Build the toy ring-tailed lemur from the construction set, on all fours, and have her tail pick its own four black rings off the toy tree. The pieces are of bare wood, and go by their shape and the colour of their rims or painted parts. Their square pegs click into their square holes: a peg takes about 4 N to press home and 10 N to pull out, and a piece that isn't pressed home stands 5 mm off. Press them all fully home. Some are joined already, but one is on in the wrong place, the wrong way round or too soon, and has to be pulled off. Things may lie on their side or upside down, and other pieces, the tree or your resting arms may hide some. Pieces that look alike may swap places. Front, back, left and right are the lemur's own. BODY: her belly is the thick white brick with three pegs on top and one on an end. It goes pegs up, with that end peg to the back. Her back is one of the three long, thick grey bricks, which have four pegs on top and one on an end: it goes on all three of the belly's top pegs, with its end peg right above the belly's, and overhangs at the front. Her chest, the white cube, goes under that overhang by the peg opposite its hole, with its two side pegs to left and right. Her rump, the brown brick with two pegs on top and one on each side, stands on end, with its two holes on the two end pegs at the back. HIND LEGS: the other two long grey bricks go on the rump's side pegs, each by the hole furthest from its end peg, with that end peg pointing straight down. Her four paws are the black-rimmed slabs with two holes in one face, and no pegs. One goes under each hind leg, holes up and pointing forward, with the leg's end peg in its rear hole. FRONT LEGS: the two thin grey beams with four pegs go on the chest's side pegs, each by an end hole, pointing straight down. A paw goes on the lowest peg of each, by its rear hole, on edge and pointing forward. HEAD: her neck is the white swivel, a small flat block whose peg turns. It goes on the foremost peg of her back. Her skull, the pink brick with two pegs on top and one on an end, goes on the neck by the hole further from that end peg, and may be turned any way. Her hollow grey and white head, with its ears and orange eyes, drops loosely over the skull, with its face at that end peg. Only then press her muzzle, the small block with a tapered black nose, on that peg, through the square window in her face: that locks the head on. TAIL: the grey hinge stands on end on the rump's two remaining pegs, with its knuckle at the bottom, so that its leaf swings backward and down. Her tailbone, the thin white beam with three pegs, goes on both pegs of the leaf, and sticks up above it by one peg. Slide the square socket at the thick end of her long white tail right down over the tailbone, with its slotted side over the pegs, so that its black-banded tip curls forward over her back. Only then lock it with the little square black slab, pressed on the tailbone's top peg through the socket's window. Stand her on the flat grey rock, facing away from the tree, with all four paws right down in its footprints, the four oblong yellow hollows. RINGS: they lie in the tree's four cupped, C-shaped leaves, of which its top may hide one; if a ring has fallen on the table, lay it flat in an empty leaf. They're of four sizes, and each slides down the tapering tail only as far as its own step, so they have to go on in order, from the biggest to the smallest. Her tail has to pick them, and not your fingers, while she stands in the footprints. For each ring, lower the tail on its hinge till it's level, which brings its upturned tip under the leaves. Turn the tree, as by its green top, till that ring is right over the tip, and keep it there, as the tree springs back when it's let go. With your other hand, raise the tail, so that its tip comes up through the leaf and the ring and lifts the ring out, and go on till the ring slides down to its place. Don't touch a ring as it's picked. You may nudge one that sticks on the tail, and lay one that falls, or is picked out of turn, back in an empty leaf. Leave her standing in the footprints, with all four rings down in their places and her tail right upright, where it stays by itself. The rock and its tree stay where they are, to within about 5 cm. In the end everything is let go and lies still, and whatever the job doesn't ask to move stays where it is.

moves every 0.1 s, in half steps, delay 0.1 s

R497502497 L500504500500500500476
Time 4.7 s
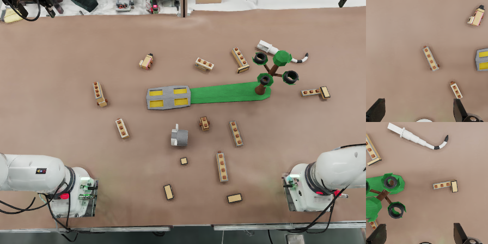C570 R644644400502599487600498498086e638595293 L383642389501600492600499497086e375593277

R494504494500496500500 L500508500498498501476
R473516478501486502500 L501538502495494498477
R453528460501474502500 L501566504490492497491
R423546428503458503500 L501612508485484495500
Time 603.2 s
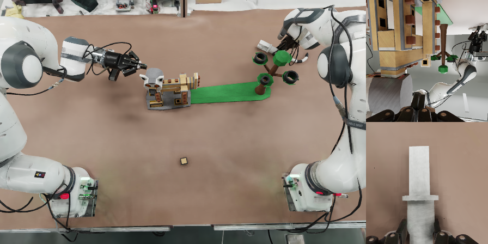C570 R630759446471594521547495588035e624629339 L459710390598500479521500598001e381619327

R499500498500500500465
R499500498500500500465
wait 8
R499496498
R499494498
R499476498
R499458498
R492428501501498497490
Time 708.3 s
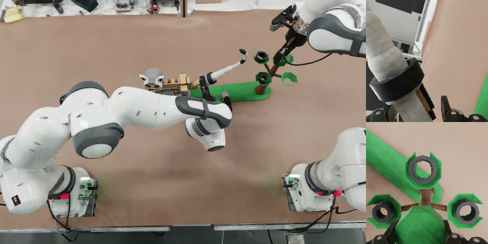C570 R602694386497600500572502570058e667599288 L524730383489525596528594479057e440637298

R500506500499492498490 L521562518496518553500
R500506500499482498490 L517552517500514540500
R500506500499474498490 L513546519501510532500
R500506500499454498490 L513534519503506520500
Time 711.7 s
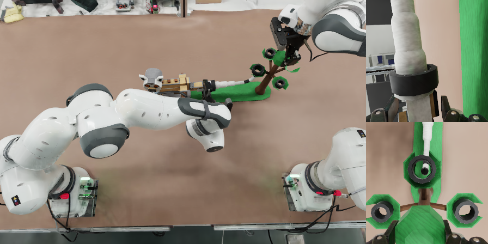C570 R602694386499600500484500599058e679607296 L526738383490527596499596472057e442642299

R499506498 L512486517512494474500
R499506498 L512480515514494474500
R499506498 L509476514513492472500
R499506498 L509472512514492469500
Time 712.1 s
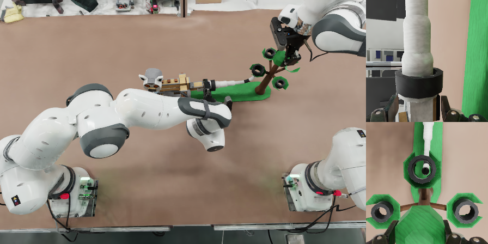C570 R602694386499600500484500599058e679607296 L526738384491528596511596474057e442642299

R499506498 L507468512514492469500
R499506498 L504464511516490467500
R499506498 L502462510515490465500
R499506498 L498454507517488453500
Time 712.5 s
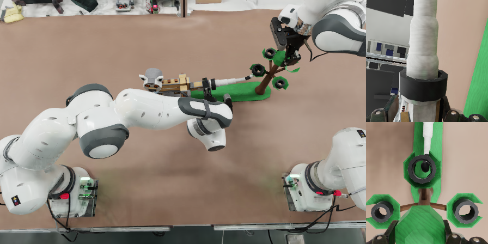C570 R602694386499600500484500599058e679607296 L527735384491526596527594477057e442641299

R499506498 L497446503517486441500
R499506498 L492434501518486434500
R499506498 L484428502520484431500
R499506498498488501490 L477432502519484429500
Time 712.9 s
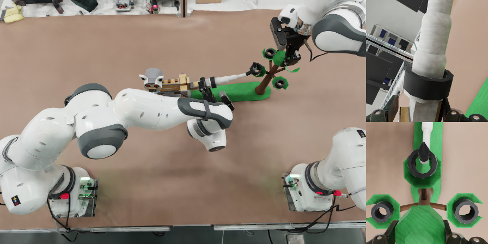C570 R602694386499600500484500599058e680607296 L526732384490524597554583485057e442640298

R499506498498478501490 L470436500519484429500
R499506498498460501490 L467446497517486430500
R499506498498444501490 L464452496515486431500
R499506498498426501490 L466460495513488436500
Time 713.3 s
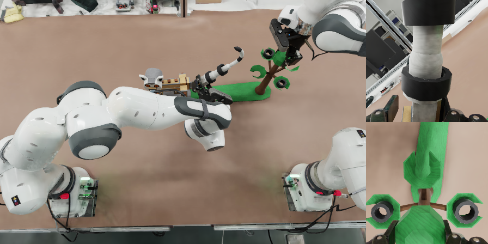C570 R602694386499600500472500596058e681608296 L522724384490520597581558496057e439634297

R501506497498416501490 L466464495512488440500
R501506497498416501490 L473472497511492454500
R501506497498420501490 L478478497508494463500
R501506497498436501490 L487486500504496477500
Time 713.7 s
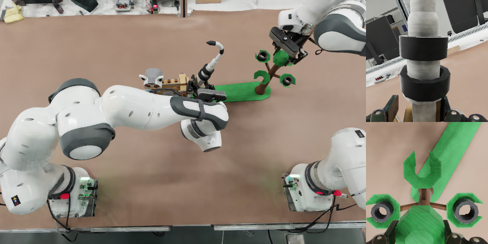C570 R602694386500600499437500577058e684612300 L518720383490518598594533503057e437630296

R501506497498450501490 L494490500503498486500
R501506497498468501490 L498492501502500493500
R501506497498482501490 L501494502
R501506497498490501490 L501496502
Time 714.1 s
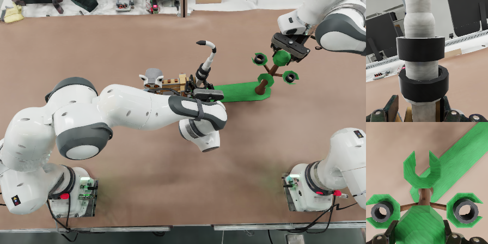C570 R602694386500600499420500560058e687616302 L517719382490518598596527505057e436629296

R501506497498494501490 L503496501
R501506497 L503496501
R501506497 L503496501
R501506497 L503496501
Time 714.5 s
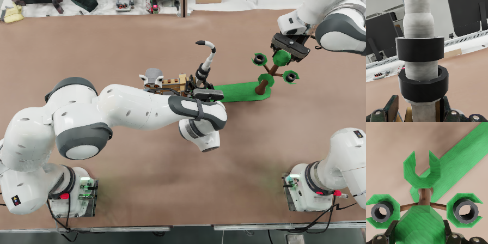C570 R602694386500600499419500559058e687616302 L516719382490518598596527505057e436628296

R501506497 L503496501
R501506497 L503496501
R501506497 L503496501
R501506497 L503496501
R501506497 L503496501
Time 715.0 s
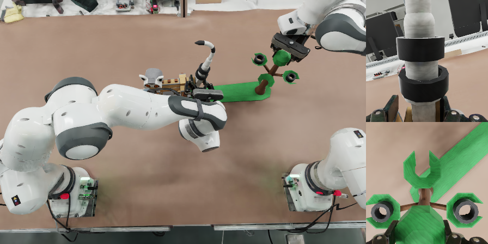C570 R602694386500600499419500559058e687616302 L516719382490518598597526505057e436628296

R501506497 L503496501
R501506497 L503496501
R501506497 L503498501
R501506497 L503498501
R501506497
R501506497
R501506497
R501506497
R501506497
R501506497
R501506497
R501506497
R501506497
R501506497
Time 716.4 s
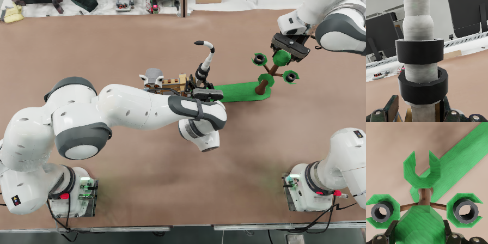C570 R602694386500600499419500559058e687616302 L516718383491517598597525505057e435628296

R501506497 L504504501500500506500
R501506497 L509506501500502513500
R501506497 L516512503497504527500
R501506497 L523520504494506541500
R501506497 L530528506492508554500
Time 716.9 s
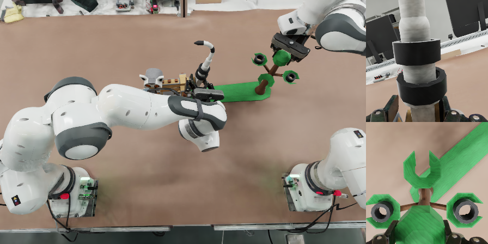C570 R602694386500600499419500559058e687616302 L517718383491517598595531503057e436628296

R501506497 L537538508490510561500
R501506497 L544546510490512565500
R501506497 L549550512490512565500
R501506497 L552552513490512565500
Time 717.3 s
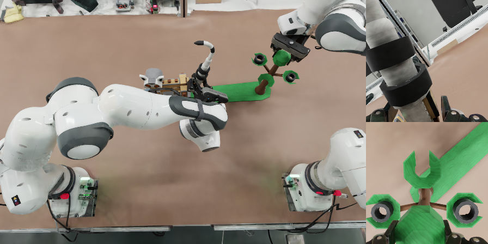C570 R602694386500600499419500559058e687616302 L519720383491518598582558497057e436630296

R501506497 L556550514490512565500
R501506497 L553552512490512565500
R501506497 L549554512490514565500
R501506497 L542558510492514565500
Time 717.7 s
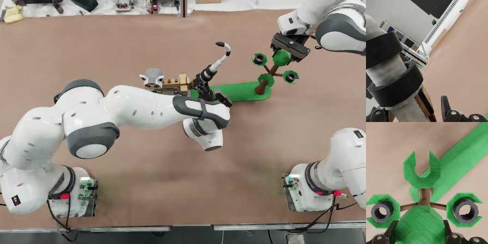C570 R602694386500600499419500559058e687616302 L522725384491521597558581488057e439634298

R501506497 L537558508492514565500
R501506497 L532558507492516565500
R501506497 L530558506492516565500
R501506497 L527552505493514558500
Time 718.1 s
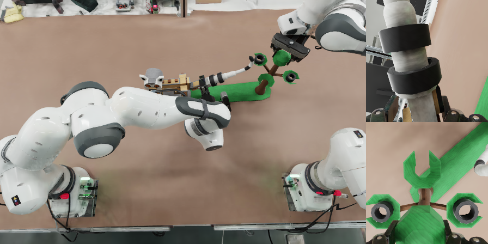C570 R602694386500600499419500559058e687616302 L524732385491523597528594480057e441638299

R501506497 L525548506494514553500
R501506497498488501490 L525538506497512544500
R501506497498478501490 L525532504498510535500
R501506497497458499490 L525522504499506522500
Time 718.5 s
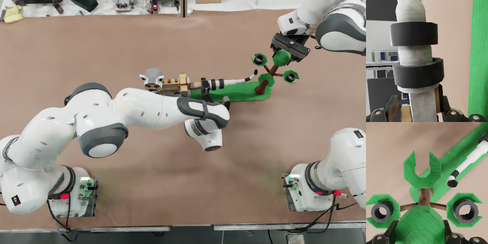C570 R602694386500600499418500557058e687616302 L524737385490525596502597475057e442641299

R501506497497444499490 L527516503500504513500
R501506497497426499490 L527514505501504508500
R501506497497416499490 L527512505502502506500
R501506497497416499490 L527512505
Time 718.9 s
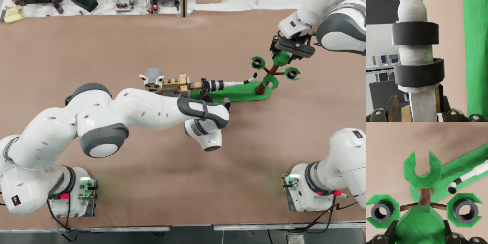C570 R602694386500600499405500531058e689619304 L523738385490525596497597475057e442641300

R501506497497420499490 L527512505
R501506497497436499490 L527512503
R501506497497450499490 L527512503
R501506497497470499490 L525510504
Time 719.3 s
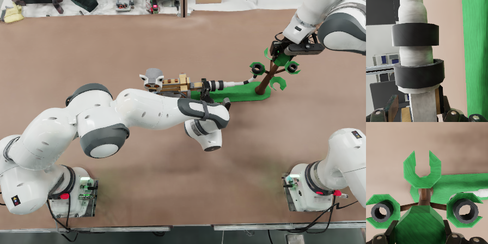C570 R602694386501600499400501493058e692623307 L524738385490524597496597475057e442642299

R501506497497482499490 L523508504
R501506497499490498490 L521504505
R501506497499494498490 L517504505
R501506497 L513504502
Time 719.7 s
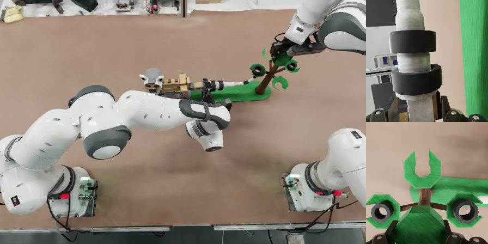C570 R602694386501600499401501485058e692625308 L525739385491524597495597476057e443643299

R501506497 L511504502
R501506497 L511504500
R501506497 L509504501
R501506497 L509504501
R501506497 L509504501
R501506497 L509504501
R501506497 L509504501
R501506497 L509504501
R501506497 L506504500
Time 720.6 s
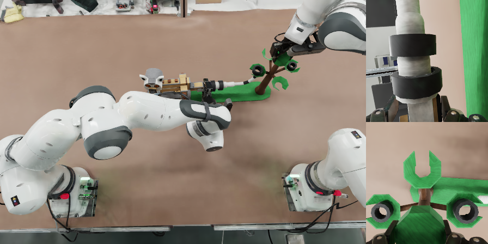C570 R602694386501600499401501485058e692625308 L526739385491523597495597476057e444644299

R501506497 L504504501
R501506497
R501506497
R501506497
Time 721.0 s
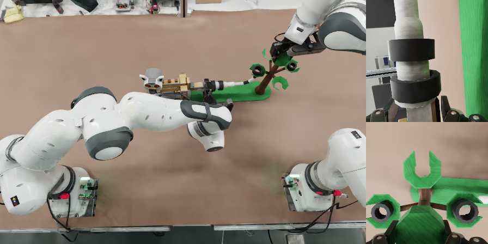C570 R602694386501600499401501485058e692625308 L527739385491523597494597476057e444645299

R501506497
R501506497499506498490
R501506497499514498490
R501506497499514498490 L497502499
R501506497499512498490 L496502499
R501506497497508499490 L496502499
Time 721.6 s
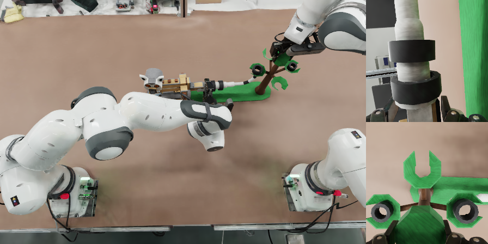C570 R602694386501600499401501489058e692625308 L527739385491523597494597476057e444645299

R501506497
R501506497
R501506497
R501506497
